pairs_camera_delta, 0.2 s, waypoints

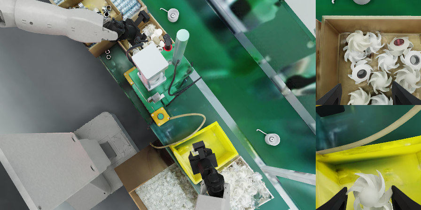R 167 198 973, -15 -38 91, 94 -33 2, 51. L -79 -325 1042, 41 -23 88, 63 77 -9, 59. Camera 1117, -1 -11 -99

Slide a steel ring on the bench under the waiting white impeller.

R: position x=+0 y=+2 z=-3 rotation rx=+0.0 ry=+0.0 rz=+1.5 grip=-41 | L: position x=-50 y=+52 z=-3 rotation rx=-0.2 ry=-0.5 rz=+2.6 grip=+1
